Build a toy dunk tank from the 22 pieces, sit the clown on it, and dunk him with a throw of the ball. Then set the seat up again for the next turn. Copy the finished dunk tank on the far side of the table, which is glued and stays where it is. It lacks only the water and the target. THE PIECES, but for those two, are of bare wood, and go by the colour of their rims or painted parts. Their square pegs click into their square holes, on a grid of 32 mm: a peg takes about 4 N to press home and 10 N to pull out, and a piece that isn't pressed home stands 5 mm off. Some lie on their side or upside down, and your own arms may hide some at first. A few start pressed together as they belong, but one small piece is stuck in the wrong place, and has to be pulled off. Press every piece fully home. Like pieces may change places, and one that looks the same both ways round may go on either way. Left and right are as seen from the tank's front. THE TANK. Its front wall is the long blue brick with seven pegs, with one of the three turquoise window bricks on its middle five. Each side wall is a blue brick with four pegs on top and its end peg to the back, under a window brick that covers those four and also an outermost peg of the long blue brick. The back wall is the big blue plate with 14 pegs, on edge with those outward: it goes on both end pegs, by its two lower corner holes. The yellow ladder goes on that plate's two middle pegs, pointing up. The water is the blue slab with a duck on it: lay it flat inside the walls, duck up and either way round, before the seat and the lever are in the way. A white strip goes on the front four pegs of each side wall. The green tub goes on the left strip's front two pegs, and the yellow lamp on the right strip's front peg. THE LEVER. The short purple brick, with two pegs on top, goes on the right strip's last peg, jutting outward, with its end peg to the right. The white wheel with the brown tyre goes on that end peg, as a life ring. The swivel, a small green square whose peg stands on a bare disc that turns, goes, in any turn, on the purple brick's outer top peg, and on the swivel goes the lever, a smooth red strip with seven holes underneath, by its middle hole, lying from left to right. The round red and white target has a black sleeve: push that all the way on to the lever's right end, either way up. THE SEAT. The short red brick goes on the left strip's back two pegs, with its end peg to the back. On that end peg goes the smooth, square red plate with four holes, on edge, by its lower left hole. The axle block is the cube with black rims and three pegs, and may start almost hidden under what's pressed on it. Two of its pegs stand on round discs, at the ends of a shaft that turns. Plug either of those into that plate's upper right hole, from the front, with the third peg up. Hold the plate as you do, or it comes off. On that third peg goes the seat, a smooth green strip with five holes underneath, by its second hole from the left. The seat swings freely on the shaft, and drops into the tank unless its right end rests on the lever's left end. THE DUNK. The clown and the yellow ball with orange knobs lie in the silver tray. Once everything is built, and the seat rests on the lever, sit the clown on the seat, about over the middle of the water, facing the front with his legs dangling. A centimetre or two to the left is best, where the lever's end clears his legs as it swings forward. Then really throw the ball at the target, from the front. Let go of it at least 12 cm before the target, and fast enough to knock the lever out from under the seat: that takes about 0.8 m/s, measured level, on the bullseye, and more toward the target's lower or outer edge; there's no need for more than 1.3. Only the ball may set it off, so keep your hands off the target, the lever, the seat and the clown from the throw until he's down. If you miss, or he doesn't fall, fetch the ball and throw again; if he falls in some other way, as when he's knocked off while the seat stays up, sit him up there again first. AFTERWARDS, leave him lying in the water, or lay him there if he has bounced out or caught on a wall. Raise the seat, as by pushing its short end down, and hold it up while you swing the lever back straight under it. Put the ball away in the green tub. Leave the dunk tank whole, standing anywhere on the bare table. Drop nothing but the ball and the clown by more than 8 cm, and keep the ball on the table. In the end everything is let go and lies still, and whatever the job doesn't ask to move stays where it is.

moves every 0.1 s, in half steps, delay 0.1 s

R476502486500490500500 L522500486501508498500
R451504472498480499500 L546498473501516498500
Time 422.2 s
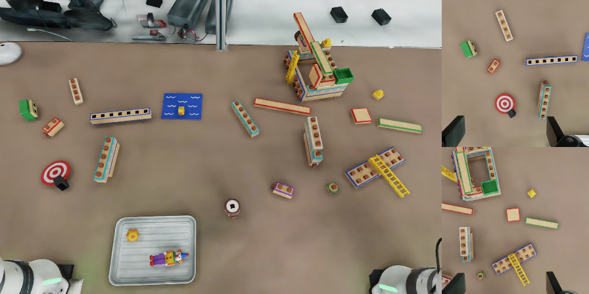C563 R643593375500599511600499501087e634554253 L365601386503600495600498506088e367558274

R413506449497456501500 L585496452503536495500
R386506427497438501500 L616494429503552493500
R376504412496424503500 L631490412506566492500
R377504405498418504500 L630490405511574492500
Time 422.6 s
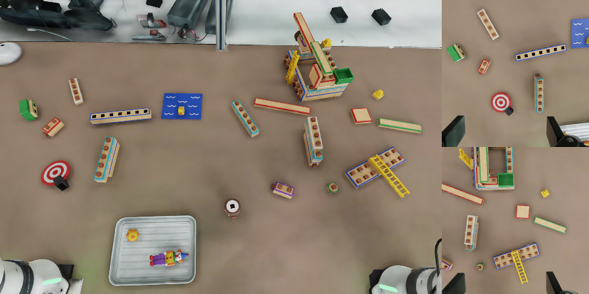C563 R631594372499600508597499522087e633553251 L377601382504600493599495488088e369557271

R385504407499414506500 L623492406511580490500
R394506411499414506500 L615494409511580490500
R397508415499412506500 L608498414512580488500
R397508419501412507500 L605500420512580488500
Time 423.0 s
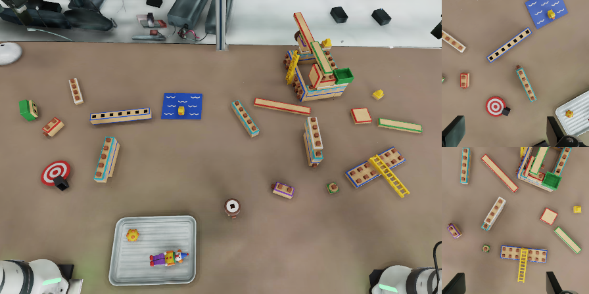C563 R614595361495600506578500562087e632553243 L396599371506600495586492449088e373554260

R394508420500412509500 L606500422514582489500
R393508418502414510500 L607500421514582489500
R391506417502416510500 L612498419516580490500
R392506415504420511500 L615496418516580490500
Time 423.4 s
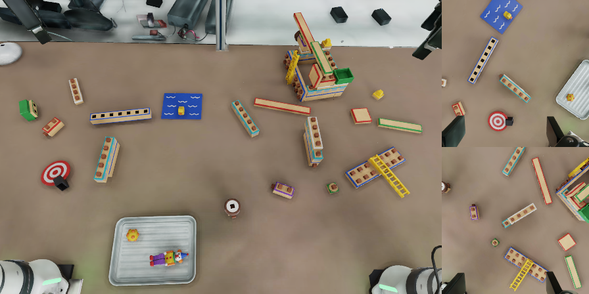C563 R597597352491600502543502590087e632553238 L413599361510599496556491418088e375553251

R399504418505432509500 L615496418515576492500
R408504424505442509500 L615496418515572492500
R428502438505458509500 L602496427512558493500
R444502451503470508500 L588498436511546492500
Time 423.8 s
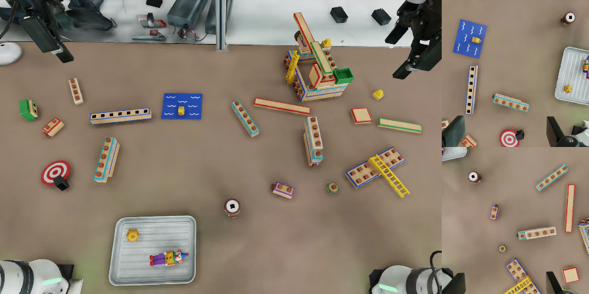C563 R584598343488599500512502599087e633553235 L429598352512599498524495403088e375553245

R466500468504482506500 L566498450508532493500
R483498481504490506500 L548498461507522495500
R491496487504496506500 L526498473505514494500
R494496488504496506500 L514498480504508495500
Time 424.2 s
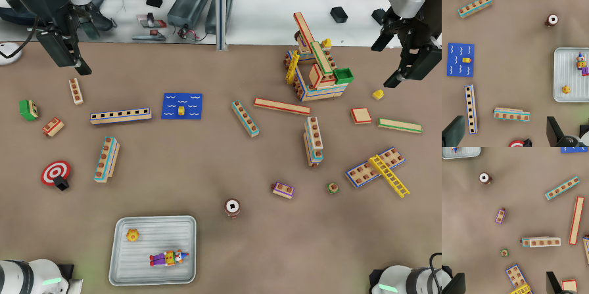C563 R577599338488599499501502600087e633553234 L442598344513599499503498400088e376553242

R495496487504498506500 L505498485503504495500
R495496487504498506500 L502496486503502495500
R495496487502498505500 L502496486503502495500
R495496487502498505500 L502496487504502495500
R495494487502498505500 L502496487504502495500
R495494487502498505500 L502496487
R495494487502498505500 L501498485
R495494487502498505500 L501498485
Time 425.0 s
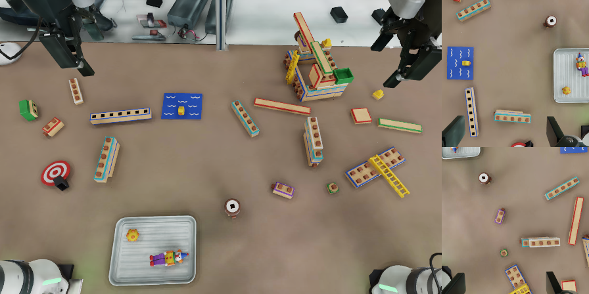C563 R577599339488599499501501600087e633554233 L443598344514599499502499400088e376553242

R495494487502498505500 L500498487
R497496488502498505500 L499498488
R498498490 L500498491
R500500496 L500498491
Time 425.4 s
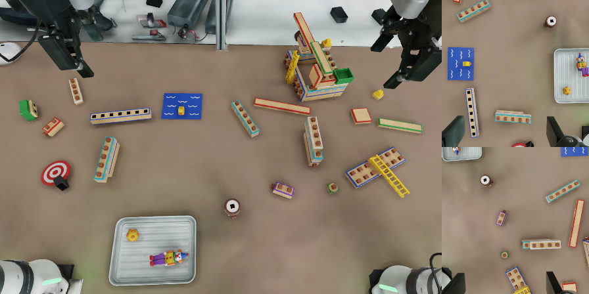C563 R576598337486599499500501600087e634554232 L443598343514599500502499400088e376553241

L502498492
L502498492
L502498492
L502498492
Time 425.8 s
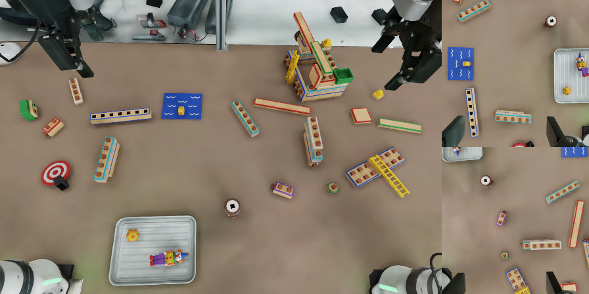C563 R576598337486599499500501600087e634554231 L443598343514599500502499400088e376553241

L500498491
L499498493
L496498494
L497498496
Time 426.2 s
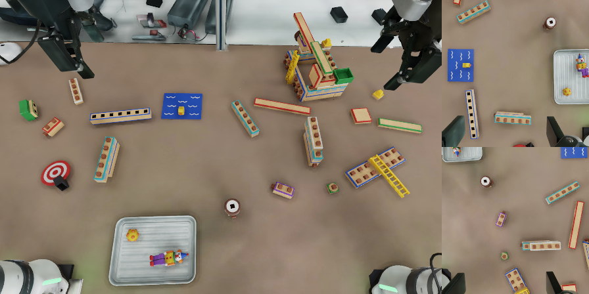C563 R576598337485599500500500600087e634554231 L443598342515599500501500400088e375554240

hold
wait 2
R522498486498508499500 L471498500500500500500
R544496473496516498500 L443496499499500502500
R581494448493536497500 L399492498499500506500
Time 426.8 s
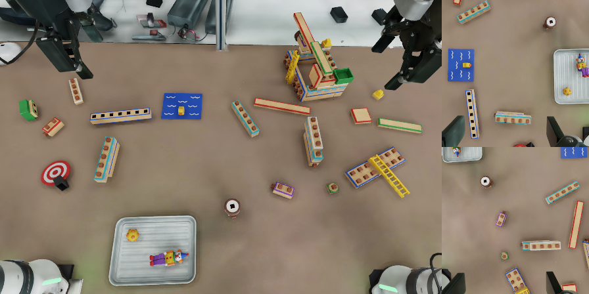C563 R577598337485599499500501600087e635554230 L442598342515599500501500400088e375554239

R609490426487552494500 L366490493499500511500
R624488413484568492500 L338490491499500515500
R627490410485576490500 L323490490501500521500
R624492413484582488500 L318492490501500525500
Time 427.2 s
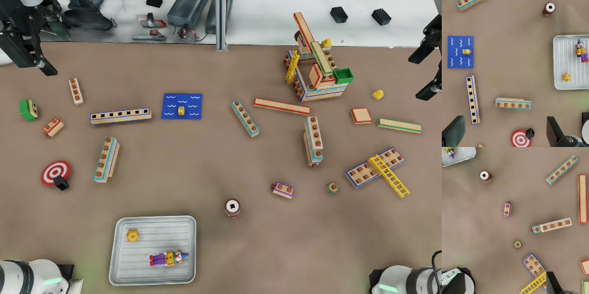C563 R592596328486599497525507597087e637556222 L424597343513599500500499400088e373554234

R621494419483582485500 L318492490500498527500
R622496421484584483500 L320494491500498527500
R625496425483584481500 L319492493499498526500
R629496425486580478500 L328492493499500526500
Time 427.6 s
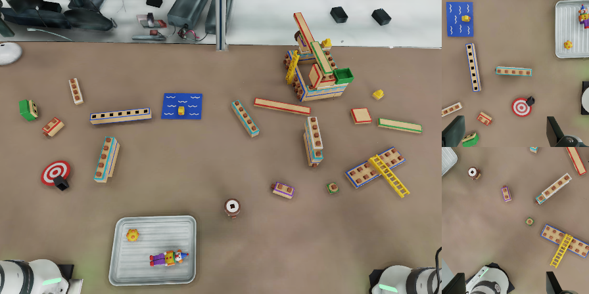C563 R608595316486599493561514578087e636560211 L398595342504600501501501400088e371555229

R629494425486576478500 L334492494498500523500
R618494430488562479500 L359492494497498521500
R606494436490552480500 L377494492498498519500
R586496450493538483500 L404494492497498516500
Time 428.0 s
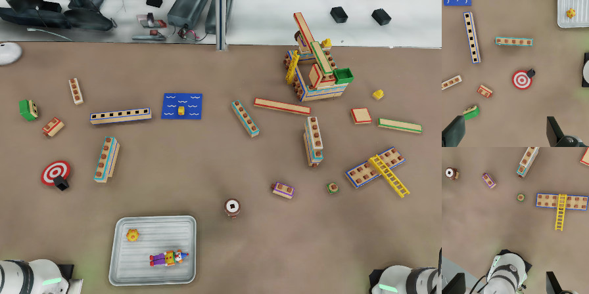C563 R625594306489599491584515552087e633563204 L375594342497600501500501400088e370555227

R570498460494528484500 L424494492498500514500
R549498472495520487500 L451494492498500513500
R534498481495514487500 L466496492498498513500
R525498485495510487500 L477496493497498510500
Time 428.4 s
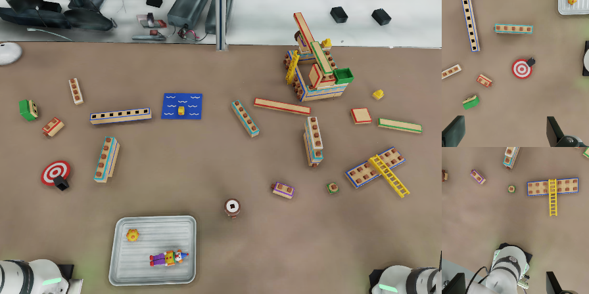C563 R632593302489599490590514542087e632565200 L366594342495600501500501400088e369555227

R523498489495508487500 L478496494497498510500
R523498489495508487500 L478496494497498510500
R523498489495508487500 L478496494497498510500
R523498489497508488500 L478496494497498510500
R523498489497508488500 L483496494498498508500
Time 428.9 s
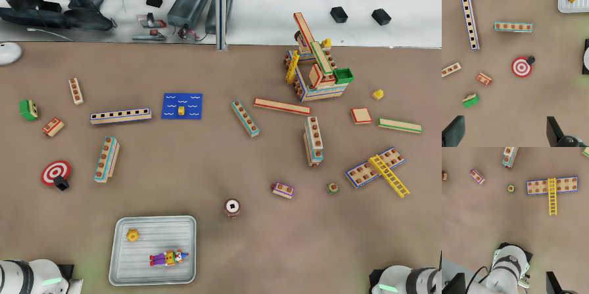C563 R633594301489599490590514541087e631565200 L365594342494600500500500400088e369556226

R523498489497508488500 L490496497499498506500
R523498489497508488500 L496496498
R523498489497508488500 L498496499
R516496490496506489500
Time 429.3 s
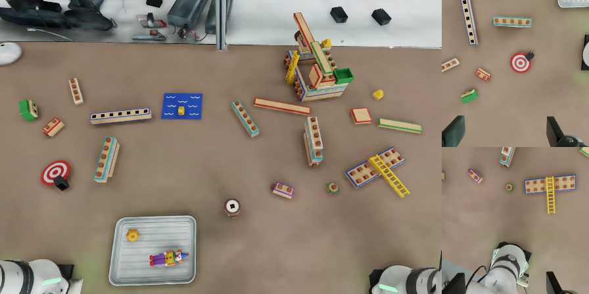C563 R634594301491599490591512540087e631565200 L364594341491600500501500400088e369556226

R508496493496504494500
R504496497
R503496499
R502496501
